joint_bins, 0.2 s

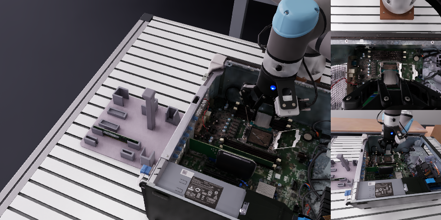R joints 59 -108 141 -123 -90 -31, 324 -40 107, 0 0 -100, 0 100 0, 39. Camera 950 -21 828, -58 -27 -77, -41 91 0

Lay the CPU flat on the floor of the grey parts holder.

127 123 124 137 128 127 82
